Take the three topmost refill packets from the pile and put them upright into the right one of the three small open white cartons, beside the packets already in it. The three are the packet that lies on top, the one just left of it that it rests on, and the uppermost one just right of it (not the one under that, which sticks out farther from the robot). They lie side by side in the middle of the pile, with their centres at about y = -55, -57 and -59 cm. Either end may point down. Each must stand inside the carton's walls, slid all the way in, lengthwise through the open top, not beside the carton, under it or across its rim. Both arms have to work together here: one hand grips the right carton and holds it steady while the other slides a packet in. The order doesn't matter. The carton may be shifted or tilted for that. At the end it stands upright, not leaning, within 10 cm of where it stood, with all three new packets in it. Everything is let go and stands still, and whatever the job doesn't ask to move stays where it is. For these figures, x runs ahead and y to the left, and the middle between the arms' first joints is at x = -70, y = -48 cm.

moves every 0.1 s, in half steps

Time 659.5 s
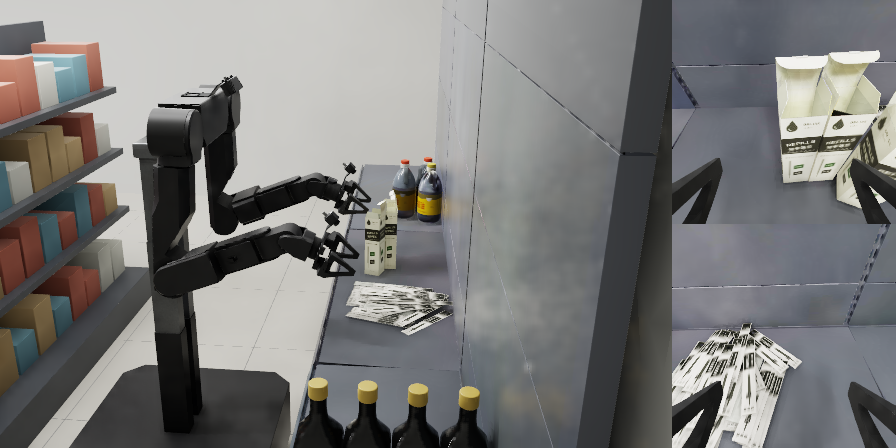C520 R508670634593535489488502401099e391682637 L521669747593536489487502401099e406681773

R506508515500500502460 L488508497500502498466
R509518529501502506460 L473518489498506496466
R521540566503502512460 L448540479495512494479
R534556593504502516472 L431556473495516490500
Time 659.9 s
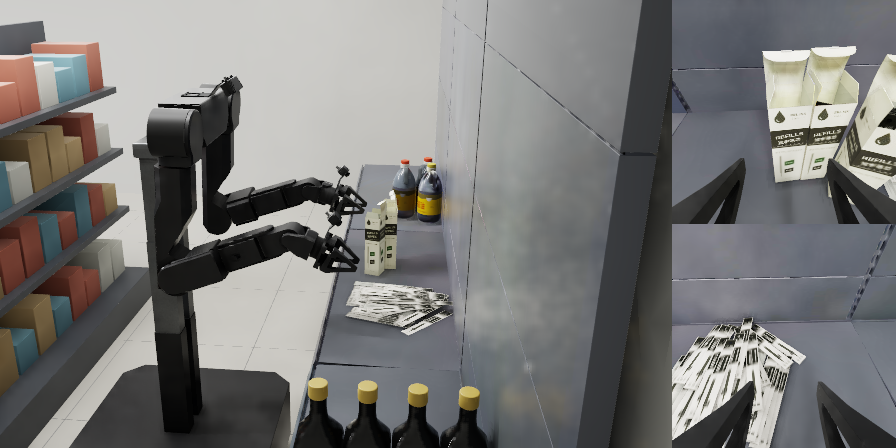C520 R509673640591539486485500401045e393682642 L516671744594528483482500402064e401681774

R540566612506502519488 L443578458495522488500
R538570615506502521500e554502555 L461592440495528486500
R535570607504502520500e552498535 L480612426495528488500
R534570597498498518500 L484618427495528488500
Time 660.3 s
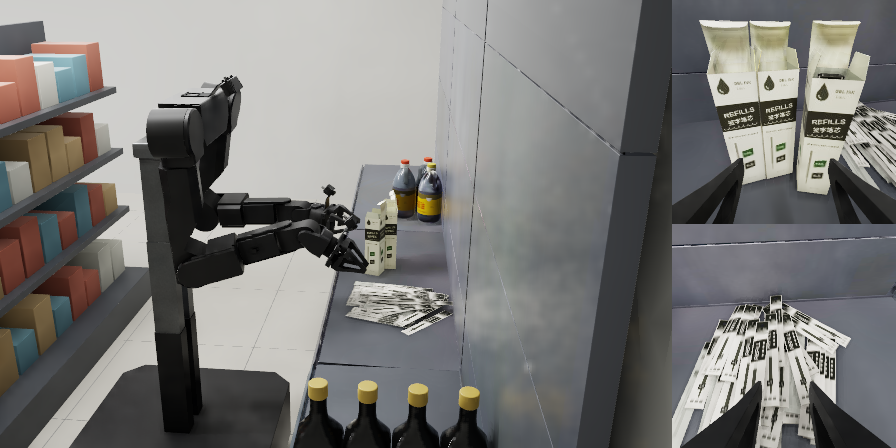C520 R516684659585550484481500402037e402683653 L511682732593509464464499407065e394679776

R523570564501498514500 L491612435500520496500
R514570553503498508500e520498502 L504594447502512502500
R502556522e513500474 L516550460500506500500
R503544512497496506500 L517528468
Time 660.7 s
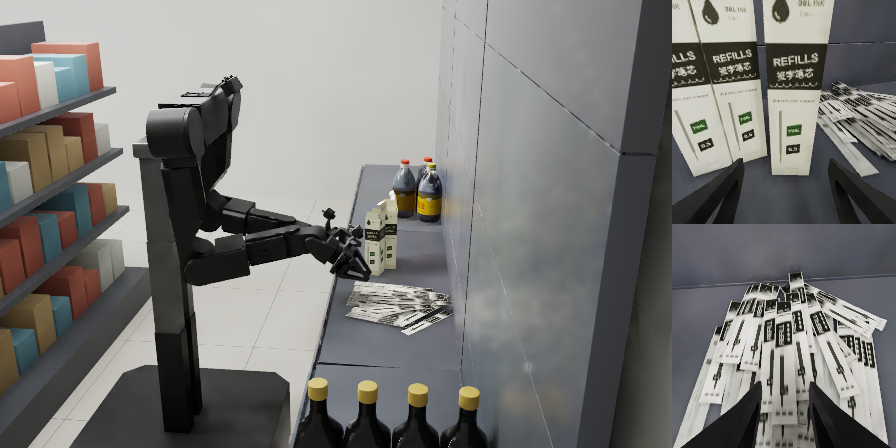C520 R518694668583554485481501402037e405683655 L511696725590508458457501410065e397680776

R502524500 L506516477
R504512500e507500487 L500510480
R504506500e507500487 L498504482
R504506500 L498504482
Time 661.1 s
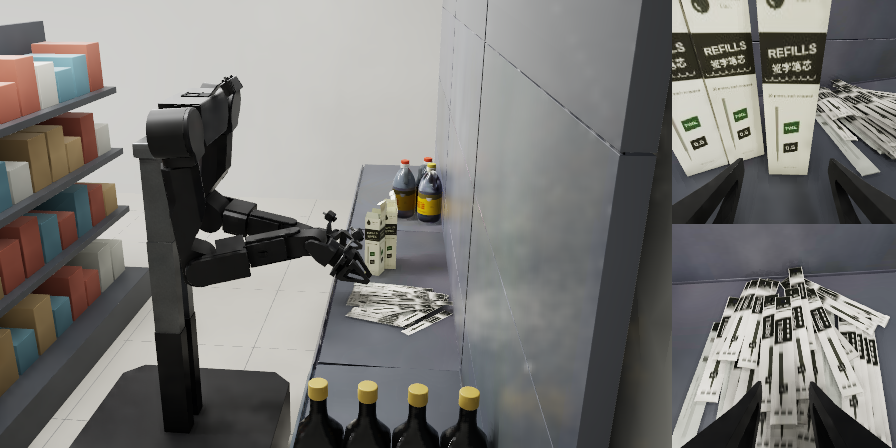C520 R518696668582554485481501402037e406683654 L512697724590509457457501410065e398680775

R504508498 L499502486
R502508500 L499502494
R502506500
hold
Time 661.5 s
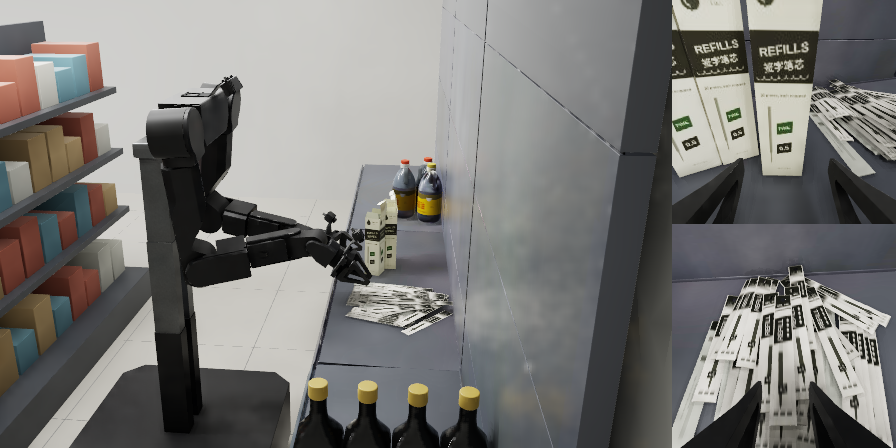C520 R518696668582555485481500402037e406683653 L512698722590509457457500410065e399680774

hold
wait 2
R500504500 L506502495500498500500
R500506500 L511502493500496500500
R500510500 L513500489498494500500
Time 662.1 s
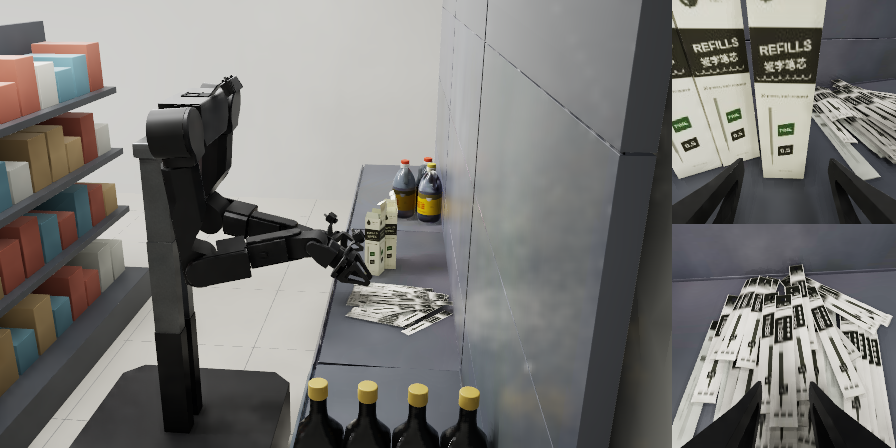C520 R518697668582555485482500402037e407683652 L513698722591508459459501409065e399681772

R498512500e509498471 L511500489498494500500
R498512500e510498465 L511504491500494500500
R502508498494496499500 L511504491500494500500
R500504500 L507502493
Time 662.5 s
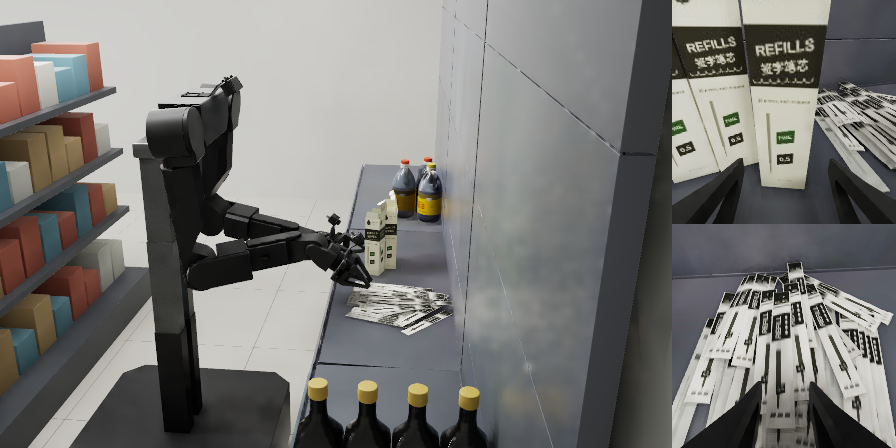C520 R518699667582554484481500402037e408682648 L515698720593508463463501407065e401682769

R499506506 L507502493
R498510504 L510504495500496502500
R498512504e508498481 L514502495
R496510504e510496479 L507500491
